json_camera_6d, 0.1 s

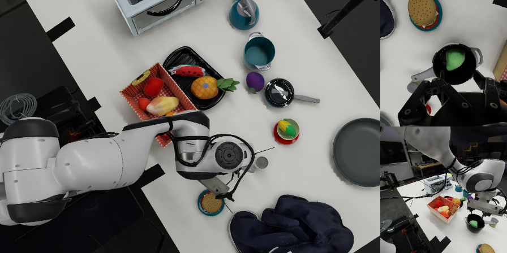R 99 105 1235, 1 11 99, -77 -64 7, 65. Camera 1375, 0 -11 -99
{"arm": {"position": [0.099, 0.105, 1.235], "rotation": [-0.640, 0.765, -0.075, -0.769, -0.635, 0.074], "gripper": 0.065}}

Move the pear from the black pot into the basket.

{"arm": {"position": [0.095, 0.106, 1.246], "rotation": [-0.642, 0.763, -0.078, -0.767, -0.638, 0.072], "gripper": 0.064}}
